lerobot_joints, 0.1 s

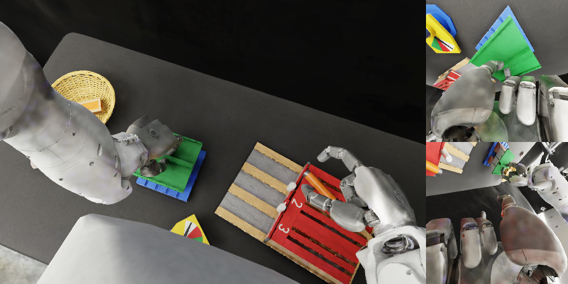R joints 132 -57 -68 120 -50 -41 -2, 417 -127 240, 17 72 -67, -98 22 -1, 50, tips -49 -67 197, -47 -128 196, -21 -78 98, -2 -81 93, 17 -87 81. L joints 123 -10 -83 108 -50 -43 -26, 402 169 89, 2 0 -100, 100 2 2, 7, tips -39 91 189, -39 105 188, -19 78 100, 0 81 94, 19 84 83. Camera 197 -11 842, 34 12 -93, 34 -94 0
{"right_j1.pos": 132.0, "right_j2.pos": -56.9, "right_j3.pos": -67.6, "right_j4.pos": 120.5, "right_j5.pos": -49.9, "right_j6.pos": -40.6, "right_j7.pos": -2.0, "right_grip.pos": 53, "right_thumb_x.pos": -49.4, "right_thumb_y.pos": -66.8, "right_thumb_z.pos": 197.4, "right_index_x.pos": -46.8, "right_index_y.pos": -127.8, "right_index_z.pos": 195.9, "right_middle_x.pos": -21.2, "right_middle_y.pos": -78.4, "right_middle_z.pos": 97.9, "right_ring_x.pos": -2.4, "right_ring_y.pos": -81.2, "right_ring_z.pos": 92.6, "right_little_x.pos": 17.0, "right_little_y.pos": -86.8, "right_little_z.pos": 81.4, "left_j1.pos": 122.6, "left_j2.pos": -10.4, "left_j3.pos": -82.8, "left_j4.pos": 108.4, "left_j5.pos": -50.4, "left_j6.pos": -43.2, "left_j7.pos": -26.2, "left_grip.pos": 7, "left_thumb_x.pos": -39.1, "left_thumb_y.pos": 91.3, "left_thumb_z.pos": 189.1, "left_index_x.pos": -39.1, "left_index_y.pos": 105.4, "left_index_z.pos": 188.4, "left_middle_x.pos": -18.8, "left_middle_y.pos": 78.3, "left_middle_z.pos": 100.3, "left_ring_x.pos": -0.3, "left_ring_y.pos": 81.4, "left_ring_z.pos": 93.9, "left_little_x.pos": 19.3, "left_little_y.pos": 84.1, "left_little_z.pos": 82.7}

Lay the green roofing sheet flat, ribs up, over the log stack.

{"right_j1.pos": 132.0, "right_j2.pos": -56.9, "right_j3.pos": -67.6, "right_j4.pos": 120.5, "right_j5.pos": -49.9, "right_j6.pos": -40.6, "right_j7.pos": -2.0, "right_grip.pos": 56, "right_thumb_x.pos": -49.2, "right_thumb_y.pos": -67.5, "right_thumb_z.pos": 197.3, "right_index_x.pos": -46.5, "right_index_y.pos": -127.1, "right_index_z.pos": 195.8, "right_middle_x.pos": -21.1, "right_middle_y.pos": -78.4, "right_middle_z.pos": 97.9, "right_ring_x.pos": -2.4, "right_ring_y.pos": -81.2, "right_ring_z.pos": 92.5, "right_little_x.pos": 17.0, "right_little_y.pos": -86.9, "right_little_z.pos": 81.3, "left_j1.pos": 121.0, "left_j2.pos": -10.0, "left_j3.pos": -82.8, "left_j4.pos": 107.2, "left_j5.pos": -50.5, "left_j6.pos": -43.7, "left_j7.pos": -26.6, "left_grip.pos": 0, "left_thumb_x.pos": -39.2, "left_thumb_y.pos": 91.1, "left_thumb_z.pos": 189.2, "left_index_x.pos": -39.1, "left_index_y.pos": 105.5, "left_index_z.pos": 188.5, "left_middle_x.pos": -18.8, "left_middle_y.pos": 78.3, "left_middle_z.pos": 100.3, "left_ring_x.pos": -0.3, "left_ring_y.pos": 81.4, "left_ring_z.pos": 93.9, "left_little_x.pos": 19.3, "left_little_y.pos": 84.1, "left_little_z.pos": 82.7}
